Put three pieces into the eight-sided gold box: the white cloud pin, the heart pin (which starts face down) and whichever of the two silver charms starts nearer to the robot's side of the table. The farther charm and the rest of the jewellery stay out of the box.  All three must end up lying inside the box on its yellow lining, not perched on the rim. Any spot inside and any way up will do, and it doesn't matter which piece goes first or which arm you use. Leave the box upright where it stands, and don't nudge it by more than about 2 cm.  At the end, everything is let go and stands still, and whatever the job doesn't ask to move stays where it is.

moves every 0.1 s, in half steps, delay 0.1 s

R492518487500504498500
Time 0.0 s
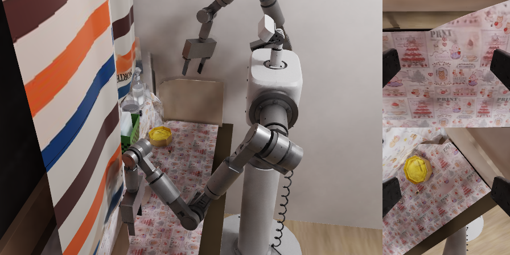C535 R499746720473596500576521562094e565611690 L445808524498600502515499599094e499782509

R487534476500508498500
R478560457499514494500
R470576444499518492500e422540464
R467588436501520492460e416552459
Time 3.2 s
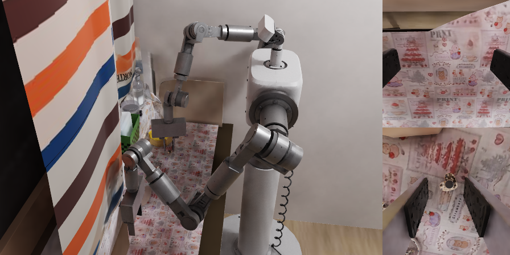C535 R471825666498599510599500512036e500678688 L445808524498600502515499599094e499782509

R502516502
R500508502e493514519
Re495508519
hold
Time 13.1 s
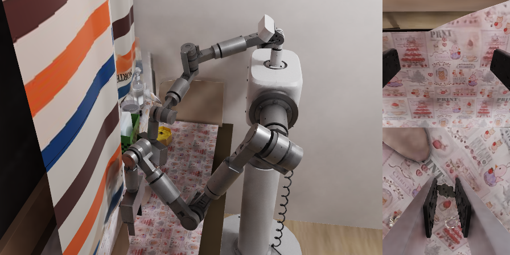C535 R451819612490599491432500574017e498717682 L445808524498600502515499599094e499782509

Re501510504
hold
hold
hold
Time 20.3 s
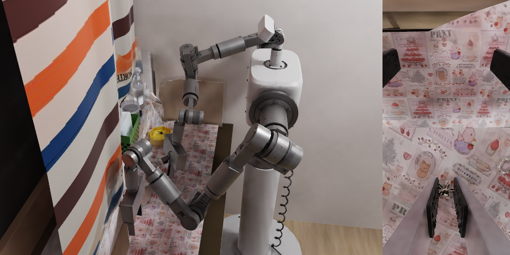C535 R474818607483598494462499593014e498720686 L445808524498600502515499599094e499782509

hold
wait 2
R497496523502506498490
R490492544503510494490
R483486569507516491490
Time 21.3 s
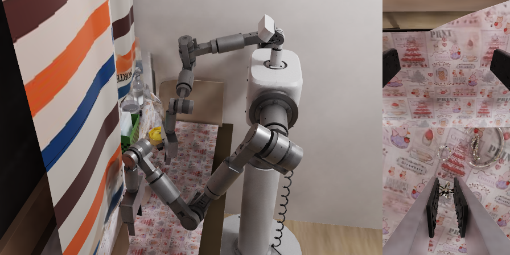C535 R470813630492600504478494597014e495714699 L445808524498600502515499599094e499782509

R474478617515528490490
R474482619515528490490
R474486619515526492490
R474490619515526492490e501470538
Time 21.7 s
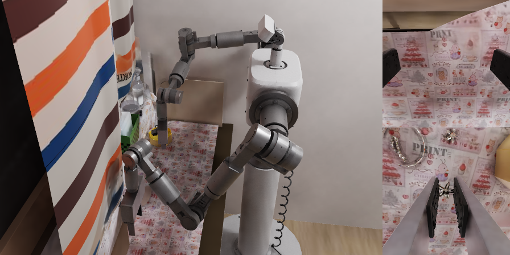C535 R465809654501599515497485599014e494710710 L445808524498600502515499599094e499782509

R474494619517526492490e500470532
R473506613512518496490
R478516604506510499490
R484534577504506499490
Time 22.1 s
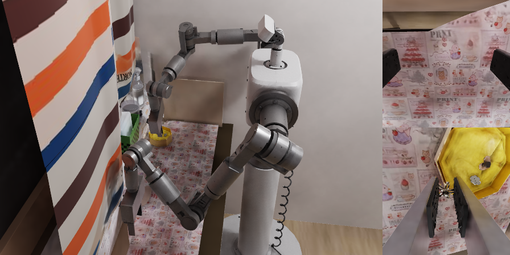C535 R459809678508597524511475596014e495706718 L445808524498600502515499599094e499782509

R489548550e502516516
R495544525e501514504
R498532512
R499516504500500500514
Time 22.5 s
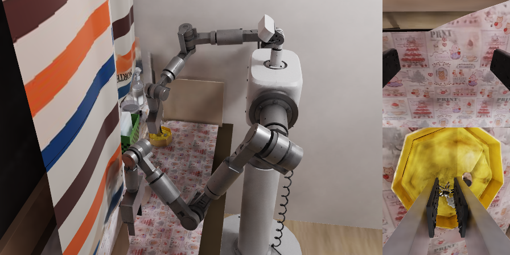C535 R458817688509596525513474596014e495709723 L445808524498600502515499599094e499782509

R500506500500500500512
R500500500500500500505
hold
hold
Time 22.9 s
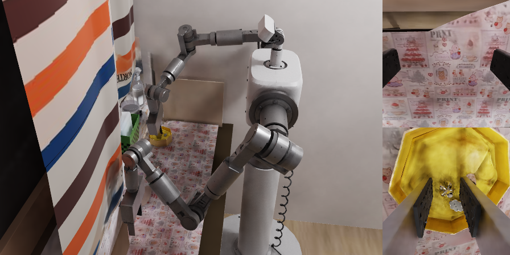C535 R458819688509596525513474596027e495710723 L445808524498600502515499599094e499782509

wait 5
R497480494
R496460488
R501438482
R507426475
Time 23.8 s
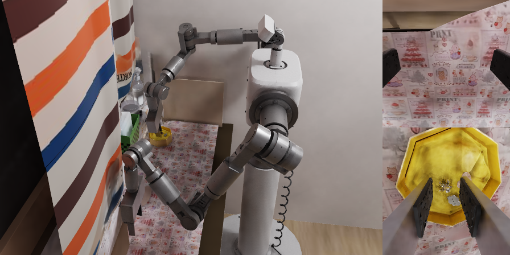C535 R457813687509596525513474596027e495706722 L445808524498600502515499599094e499782509

R512424470500500500540
R518428469500500500540e502436488
R517446475500500500540e505446489
R514462482500500500528
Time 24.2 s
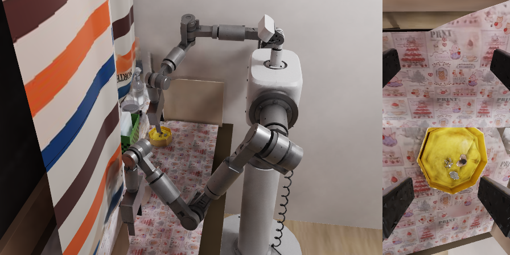C535 R460798681509596525513474596073e495696720 L445808524498600502515499599094e499782509

R509482491500500500515
R502496498
hold
hold
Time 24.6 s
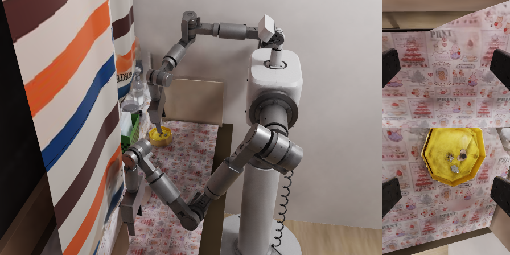C535 R462795679510596525513474596094e496693719 L445808524498600502515499599094e499782509

hold
hold
hold
hold
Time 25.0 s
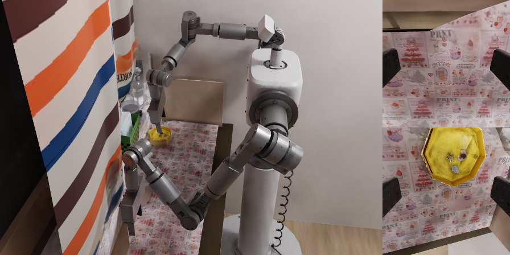C535 R462795679510596525513474596094e496693719 L445808524498600502515499599094e499782509

hold
hold
hold
hold
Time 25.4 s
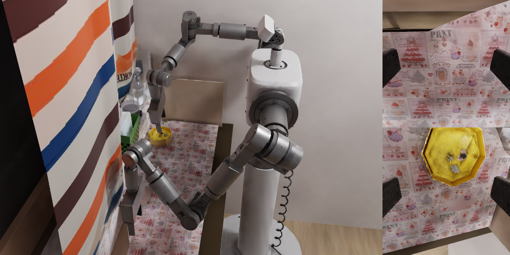C535 R462795679510596525513474596094e496693719 L445808524498600502515499599094e499782509

hold
hold
hold
hold
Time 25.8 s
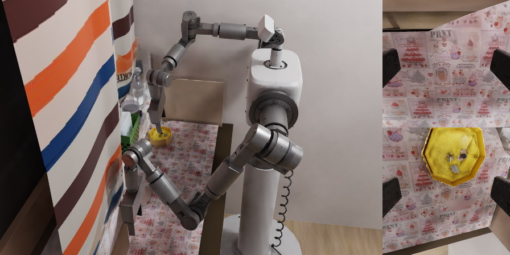C535 R462795679510596525513474596094e496693719 L445808524498600502515499599094e499782509

done
